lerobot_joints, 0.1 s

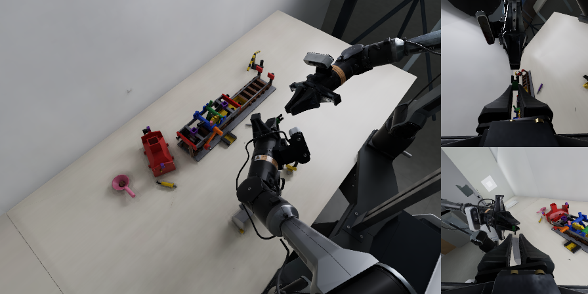R joints 16 82 -38 -83 -60 85, 249 -39 268, 23 95 -20, 80 -30 -51, 15. L joints -23 80 -33 65 -45 13, 260 27 256, 41 -89 -22, -55 -4 -84, 11. Camera 103 413 797, 34 -40 -85, -76 -65 0
{"right_j1.pos": 15.8, "right_j2.pos": 81.6, "right_j3.pos": -38.3, "right_j4.pos": -82.6, "right_j5.pos": -60.2, "right_j6.pos": 85.4, "right_grip.pos": 15, "left_j1.pos": -23.1, "left_j2.pos": 79.9, "left_j3.pos": -33.4, "left_j4.pos": 64.5, "left_j5.pos": -45.4, "left_j6.pos": 13.2, "left_grip.pos": 11}

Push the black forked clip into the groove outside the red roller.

{"right_j1.pos": 13.7, "right_j2.pos": 80.5, "right_j3.pos": -37.6, "right_j4.pos": -84.5, "right_j5.pos": -61.9, "right_j6.pos": 86.6, "right_grip.pos": 15, "left_j1.pos": -23.1, "left_j2.pos": 79.9, "left_j3.pos": -33.4, "left_j4.pos": 64.5, "left_j5.pos": -45.4, "left_j6.pos": 13.2, "left_grip.pos": 0}
